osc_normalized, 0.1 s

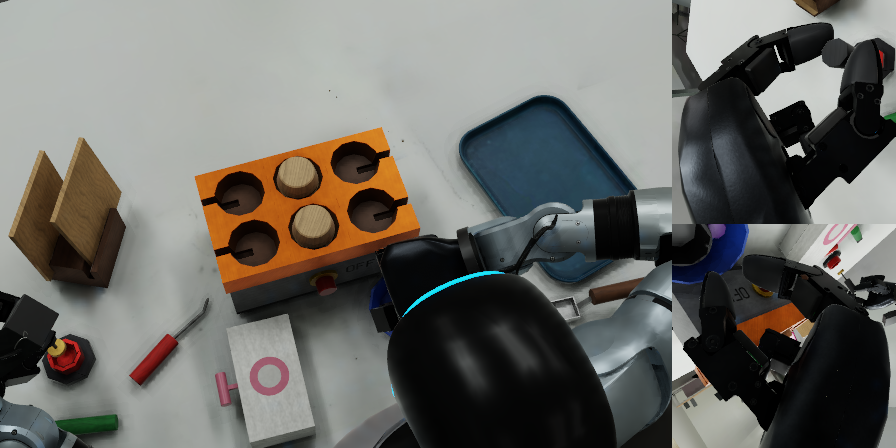R 197 -66 75, 39 0 -92, -18 98 -7, 17, tips 13 74 130, 13 95 130, -36 41 63. L 304 315 118, 16 -61 -77, -97 -24 -1, 17, tips 5 -76 128, 5 -97 128, -41 -45 60. Camera -69 135 950, 40 -17 -90, -39 -92 0

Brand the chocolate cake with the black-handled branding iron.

[0.000, 0.000, 0.000, 0.000, 0.000, 0.000, 0.51, 0.000, 0.000, 0.000, 0.000, 0.000, 0.000, 0.000, 0.000, 0.000, 0.000, -0.010, 0.007, -0.002, -0.009, -0.013, 1.00, 0.000, 0.000, 0.000, 0.000, 0.000, 0.000, 0.000, 0.000, 0.000]
